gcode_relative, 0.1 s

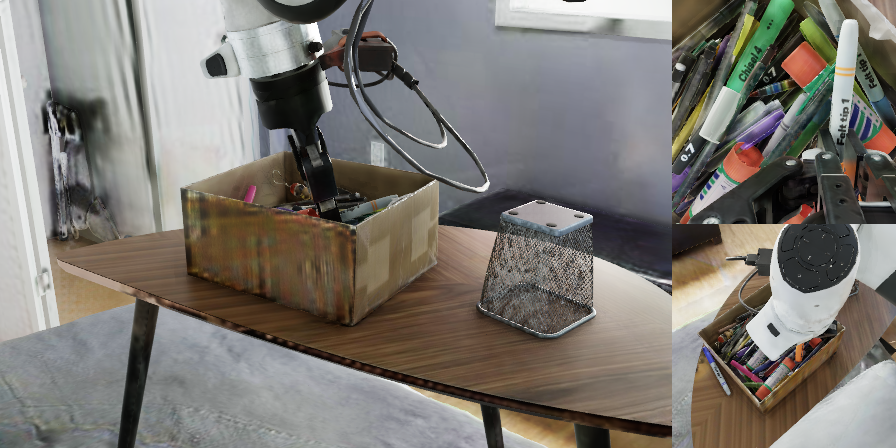R 649 103 88, -19 -19 -96, -70 72 0, 12. Camera 179 780 381, 53 -78 -35, -83 -56 0

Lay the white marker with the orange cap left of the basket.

G91 G1 X-4.2 Y1.9 Z18.1 A0.5 B-1.0 C-3.3 S0.4
